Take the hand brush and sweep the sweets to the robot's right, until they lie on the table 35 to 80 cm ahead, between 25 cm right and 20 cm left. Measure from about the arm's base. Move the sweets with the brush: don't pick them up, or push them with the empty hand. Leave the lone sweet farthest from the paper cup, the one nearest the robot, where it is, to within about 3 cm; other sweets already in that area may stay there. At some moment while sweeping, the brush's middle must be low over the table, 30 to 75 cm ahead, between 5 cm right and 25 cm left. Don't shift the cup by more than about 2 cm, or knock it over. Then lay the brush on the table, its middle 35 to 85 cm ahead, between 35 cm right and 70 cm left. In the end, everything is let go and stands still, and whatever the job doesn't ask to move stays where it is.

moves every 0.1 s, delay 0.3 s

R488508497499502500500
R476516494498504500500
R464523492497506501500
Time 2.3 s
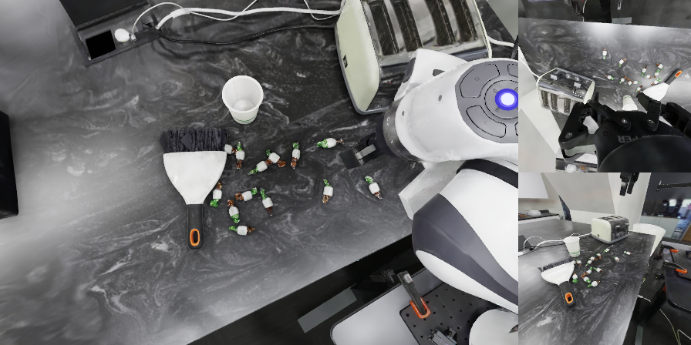C576 R545665306499598522413510452088e623564208

R456526492497507501500
R452527494497508501500
R452527496497508501500
R452526497497508501500
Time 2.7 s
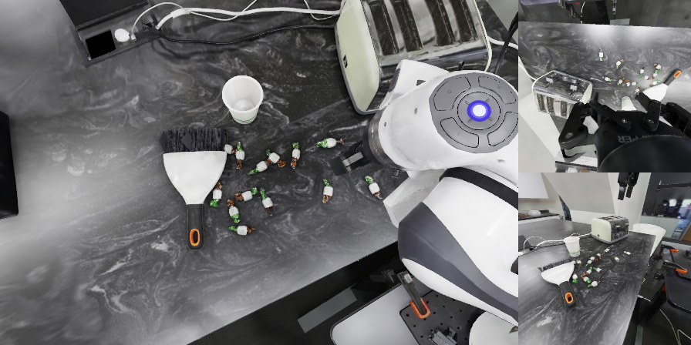C576 R541669303500598520412509454088e620563211

R452526497497508501500
R452526497497508501500
R451526496497508501500
R451527496497508501500
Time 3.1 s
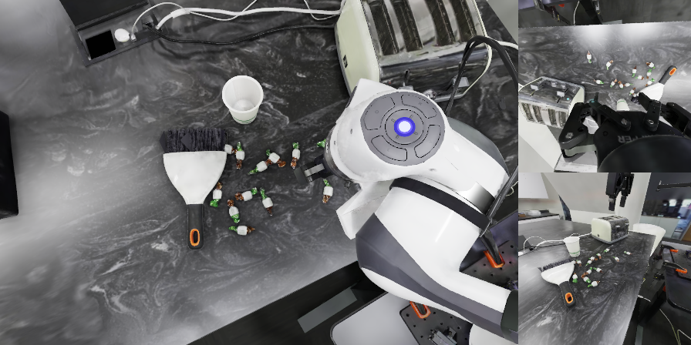C576 R529678300501599517409507460088e613564220

R451527496497508501500
R451527496497509501500
R451527496498509501500
R451527496498508501500
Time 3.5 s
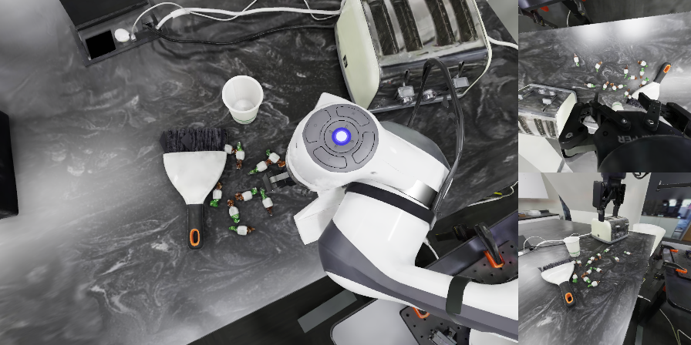C576 R517686297501599513406506466088e605566230

R450527496498508501500
R450527496497508502500
R450527496497509501500
R451527496497509501500
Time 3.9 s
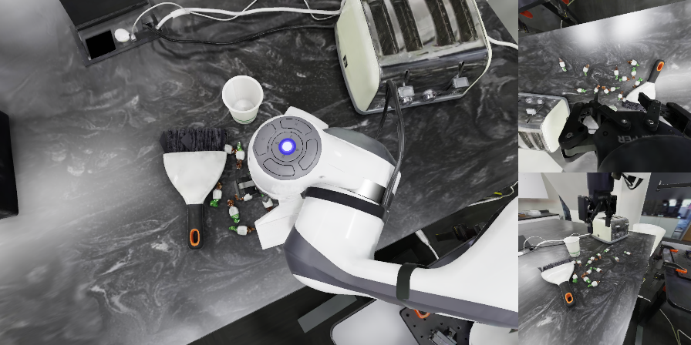C576 R505694294502599510404504473088e597570239

R451528497498509501500
R453528497498508500500
R453528498498508500500
R454528498498508499500
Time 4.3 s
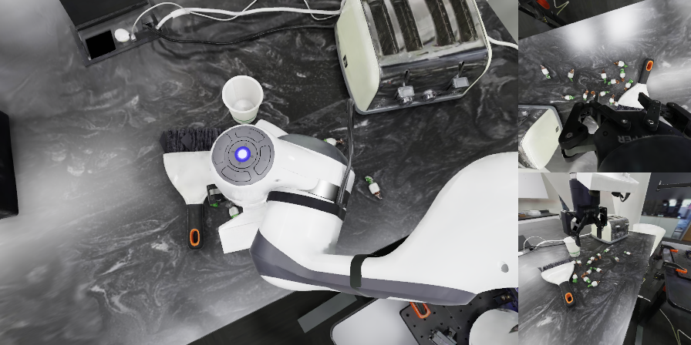C576 R492701290500600506402501480088e588577247

R455528498498508499500
R456530499499508499500
R458531499499507498500
R462530500499507498500
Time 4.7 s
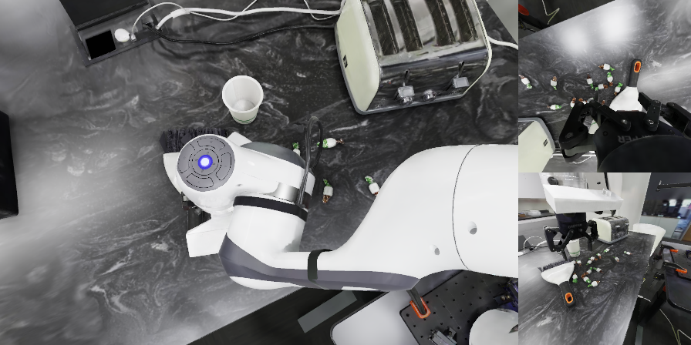C576 R480710287499600502401499487088e579585252

R471523502500505498500
R476521504501504498500
R481518505502503498500
R483516505502503498500
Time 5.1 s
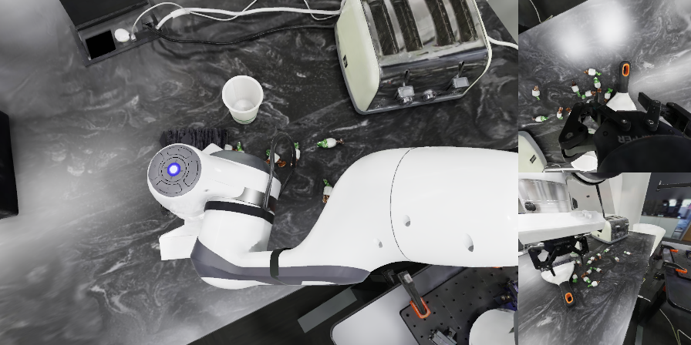C576 R469719284498600499400498492088e570594255

R486514504502502498500
R488512504502502498500
R490509505502502498500
R491508505502502498500
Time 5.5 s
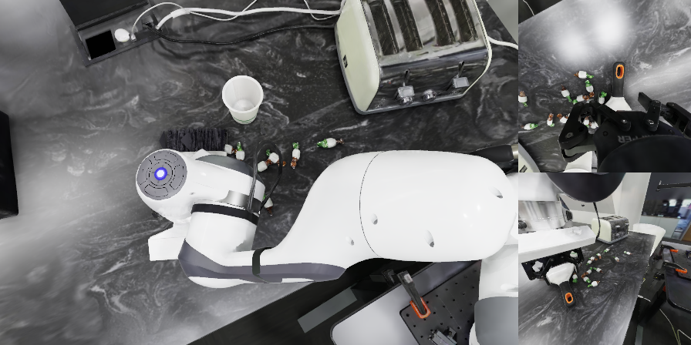C576 R464725284498600498400498494088e565600257

R491507505502502498500
R492507505502502498500
R493506504502502498500
R495504505503502498500
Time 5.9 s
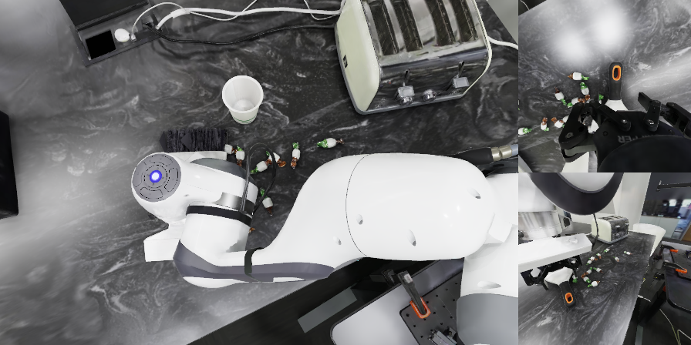C576 R462728283498600498400498495088e563604257

R496502505503502498500
R497500505503501498500
R498499505503501498500
R498498505502501498500
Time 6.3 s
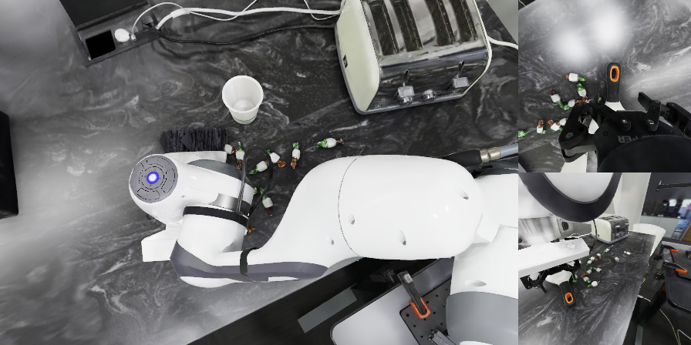C576 R460730283498600498400498495088e562606257

R499498506502502498500
R499498505502502498500
R499499505502502498500
R499499505502501498500
R499499505502501498500
R499499505502501498500
R499499504502501498500
R499499504502501498500
R499499504502501498500
R499499503
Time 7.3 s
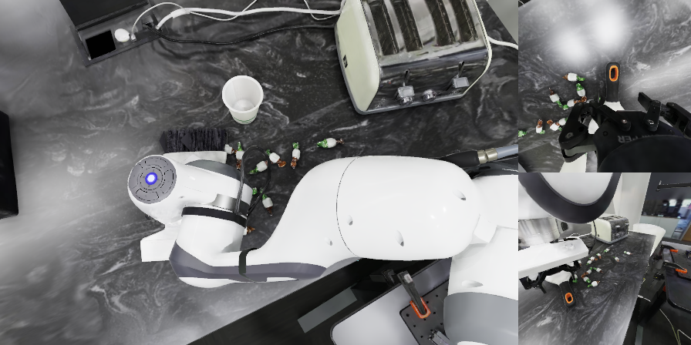C576 R460730283498600498400498495088e561607257

R499499503
R500499503
R500499503
R500500503
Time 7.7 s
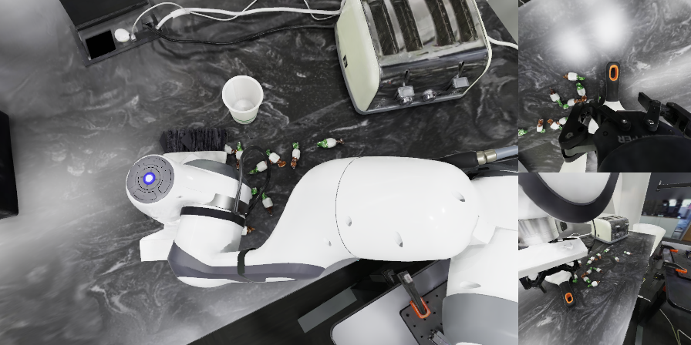C576 R460730284499600498400499495088e561607257

R500500502
R500500502
R500500502
R499499502
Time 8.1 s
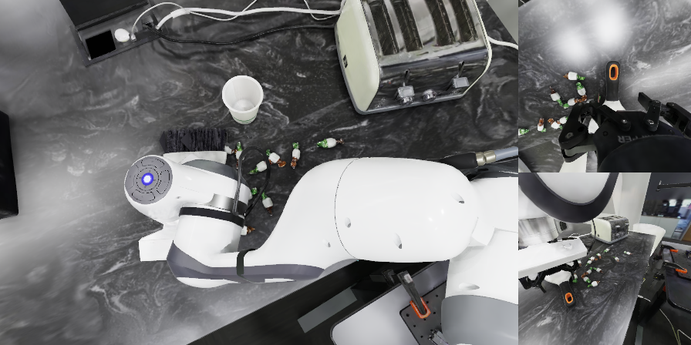C576 R460730284500600499400499495088e561607257

R499499502
hold
hold
hold
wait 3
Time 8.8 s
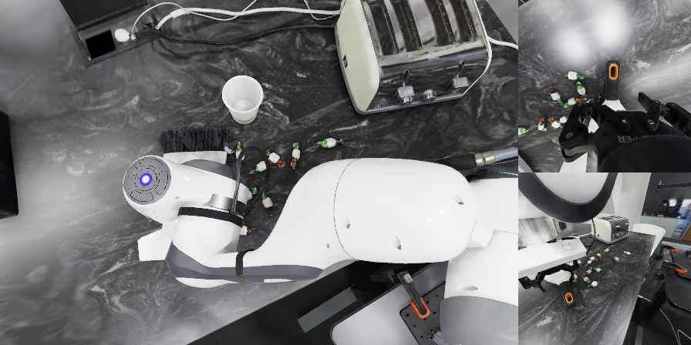C576 R459730284500600500400500496088e561607256

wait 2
R503504500500500500493
R505507501500500500493
R506510501500500500487
R507511501500500501493
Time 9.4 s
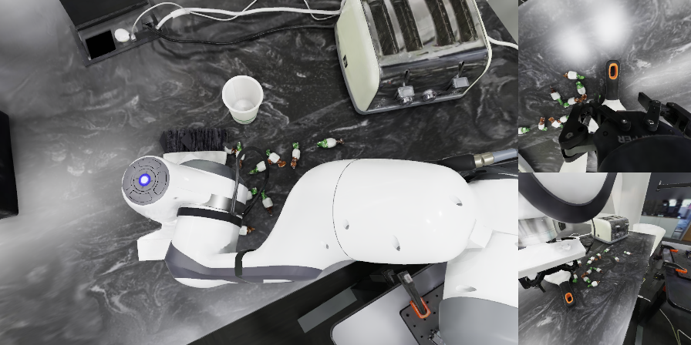C576 R459730285500600500400500496088e560607256

R505516500500500501494
R503521499
R502521499
R500519499
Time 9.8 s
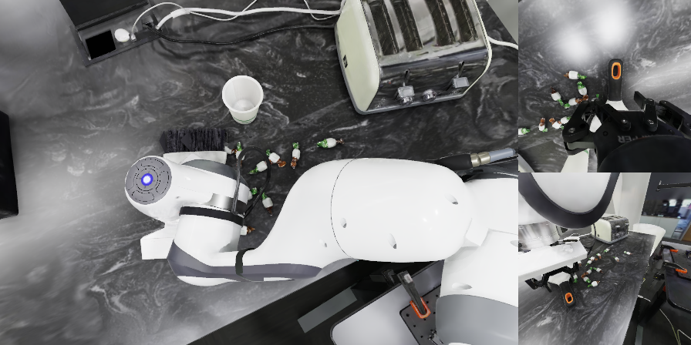C576 R461733285502600500400502496074e560609257

R499514499
R497510499
R496505500
R496502500
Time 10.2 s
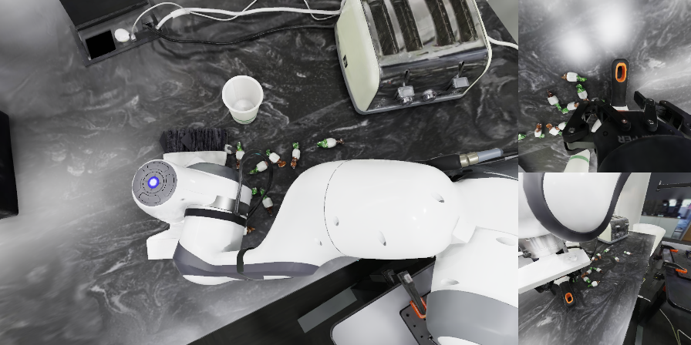C576 R462738285502600500400502496074e559611257

R496501500500500503460
R496500500500500503460
R496500500500500502460
R497500500500500502460
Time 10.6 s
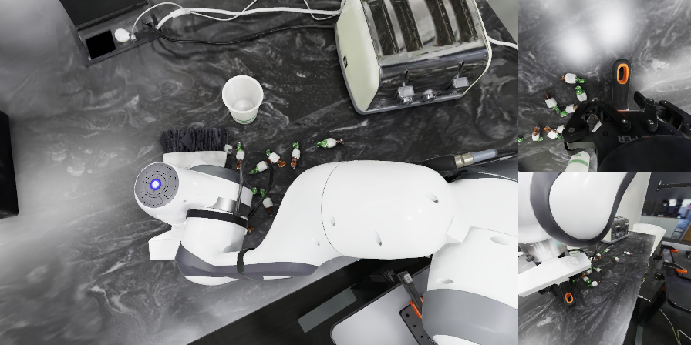C576 R462740285502600500400502496073e559612257

R497500500500500502460
R497501500500500502460
R497501500500500502465
R497501500500500502465
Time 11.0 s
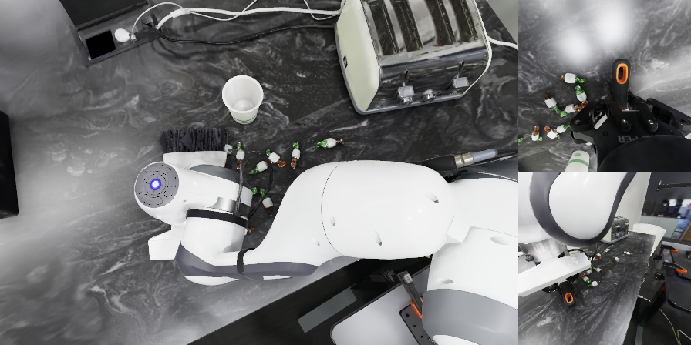C576 R462740285502600500400502496038e559612257

R497501500500500502465
R497501500
R497501500
R498501500
hold
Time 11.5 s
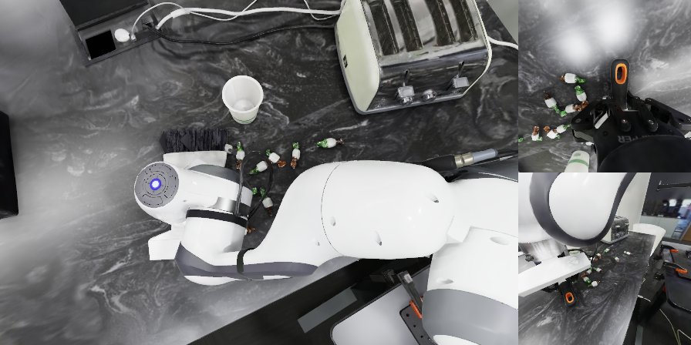C576 R462740285502600500400502496035e559612257

R493481500
R487461500499501501490
R480449500498506502490
R478443498496510502490
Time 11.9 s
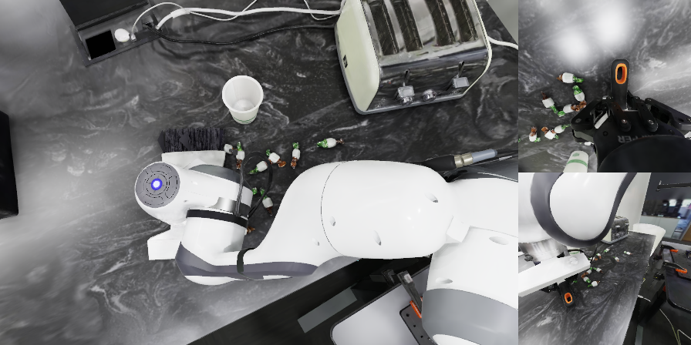C576 R461740285500600500400500496035e559612257

R478450497493515502490
R478460496491519502490
R477470496489522503490
R476476496488523504490
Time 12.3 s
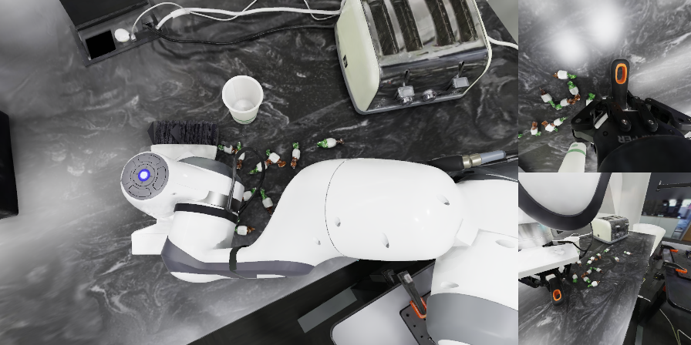C576 R454730287496600499400496502035e559611257

R473480496488524505490
R471482496487524505490
R470482497487524505490
R469481497487524505490
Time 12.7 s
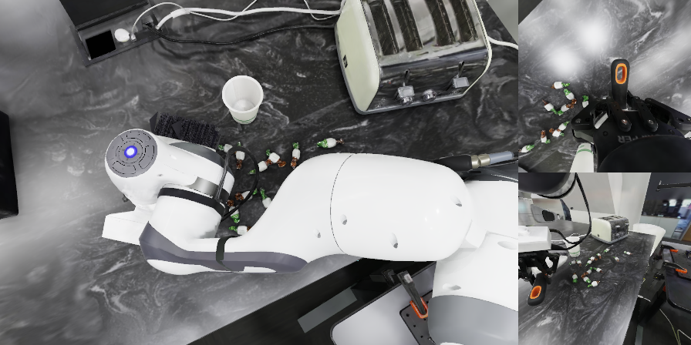C576 R447722287490599493403492524035e559611256

R469481497487525505490
R468480497487525506490
R468480497487525506490
R466480498488524507490
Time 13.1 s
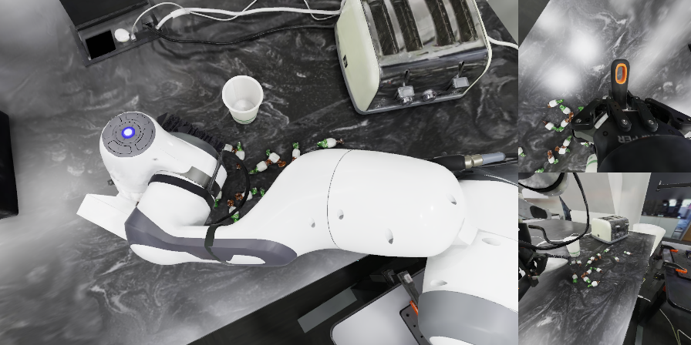C576 R439718287482597487413490548035e558614257

R466480498488525507490
R465480499488525508490
R467481499488523507490
R471482499490521507490
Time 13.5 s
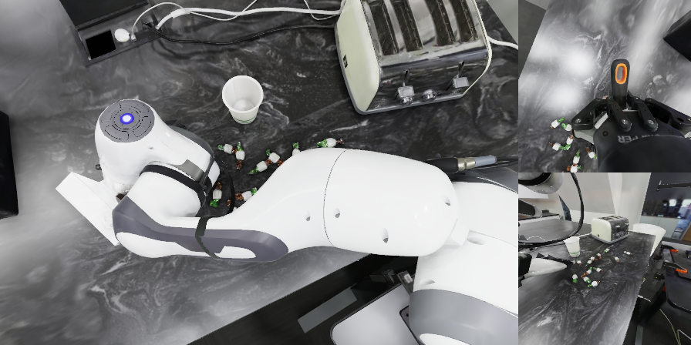C576 R431714287472595483428491569035e556617257

R475484500491518506490
R482487500493512504490
R485488500494510503490
R486488501494509503490
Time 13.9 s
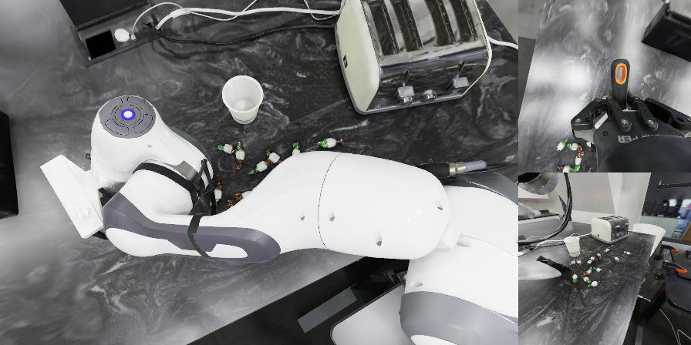C576 R423710287463591483447494584035e555620257

R486488501495509503490
R486488501495509503490
R486489501495509503490
R486489501495509503490
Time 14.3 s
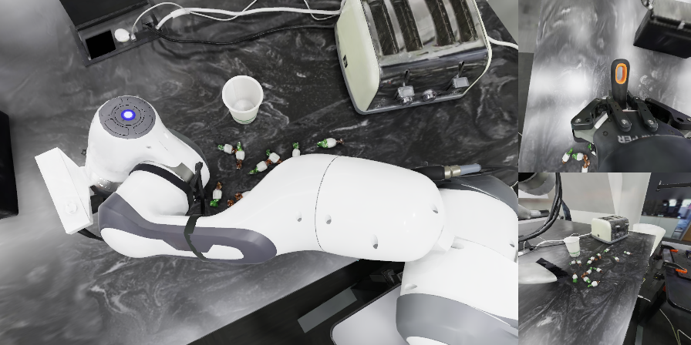C576 R420708287459589483455497589035e554621256

R489490501496507503490
R492491501497505502490
R495492501497503502490
R496492501497502501490
